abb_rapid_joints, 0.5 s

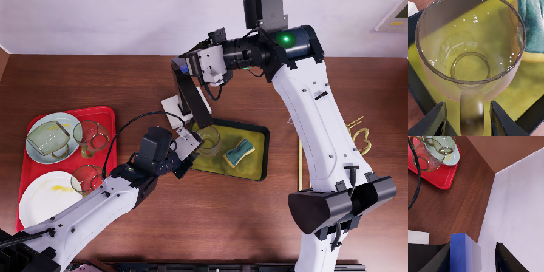R joints 16 128 137 -55 -55 -95, 471 43 318, 14 90 -42, 62 25 74, 29. L joints -25 94 43 3 17 17, 342 40 73, 47 -53 -71, -74 -67 1, 36. Camera 149 -1 707, 36 1 -93, 2 -100 0
T_ROB_R: MoveAbsJ [16.1,127.8,137.0,-55.0,-54.9,-94.8], vmax, fine, tool0;
T_ROB_R: g_MoveTo 28.7;
T_ROB_L: MoveAbsJ [-24.8,94.0,43.2,3.1,16.7,17.0], vmax, fine, tool0;
T_ROB_L: g_MoveTo 35.7;

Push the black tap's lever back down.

T_ROB_R: MoveAbsJ [16.1,119.7,120.3,-40.9,-55.3,-94.4], vmax, fine, tool0;
T_ROB_R: g_MoveTo 28.1;
T_ROB_L: g_MoveTo 36.2;
